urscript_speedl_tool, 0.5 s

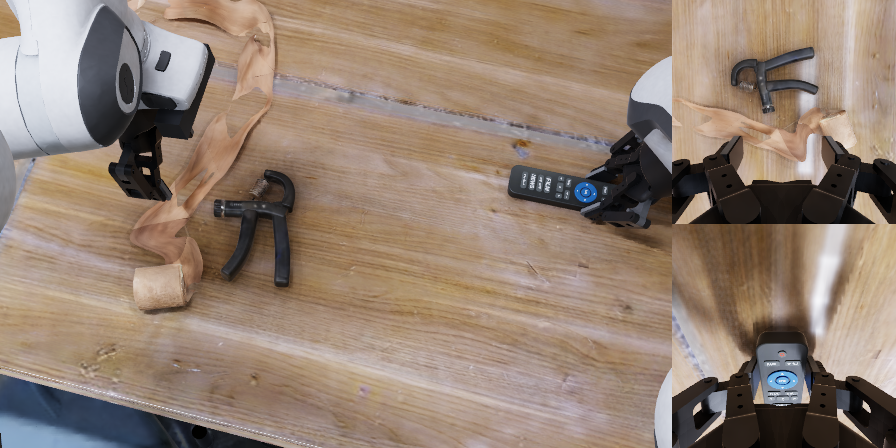R 325 1019 510, -44 89 12, -22 2 -97, 39. L -178 871 476, 17 99 -4, -23 0 -97, 70. Camera 1043, 0 91 42, 100 0 0

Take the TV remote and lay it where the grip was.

speedl(in_tool([0.000, -0.001, 0.000, 0.00, 0.00, 0.00]), a=5) # right
rq_move(255) # right
speedl(in_tool([0.000, 0.001, 0.000, 0.01, 0.00, 0.00]), a=5) # left
rq_move(44) # left
